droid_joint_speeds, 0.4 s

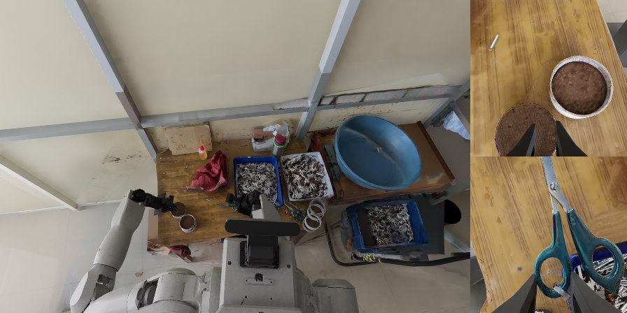R joints 1 -1 25 110 71 -38 93, 416 60 115, 7 43 -90, 99 -16 -1, 25. L joints -18 55 3 -99 7 -3 78, 394 382 123, 0 -68 -74, -100 0 0, 15. Camera -17 54 1432, 49 2 -87, 5 -100 0

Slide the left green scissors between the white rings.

[-0.36, 0.04, 0.38, -0.69, -0.15, 0.25, -0.24, 1.00, 0.00, 0.00, 0.00, 0.00, 0.00, 0.00, 0.00, 0.82]
